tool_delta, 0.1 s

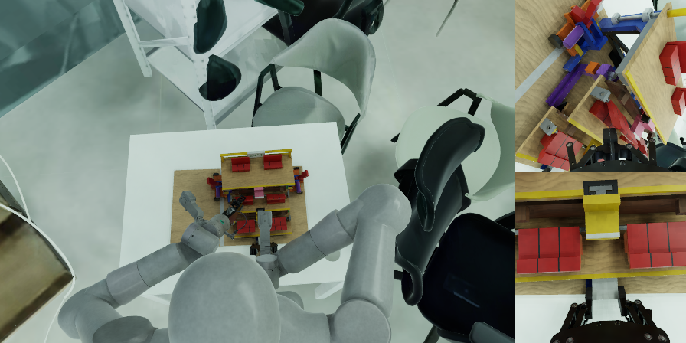R 13 1253 282, -4 86 50, 100 0 7, 30. L -62 1159 383, 35 72 60, 39 -69 61, 0. Camera 1278, 0 92 40, 100 1 0

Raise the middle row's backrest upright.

R500500500500500500470 L510514503500500500500
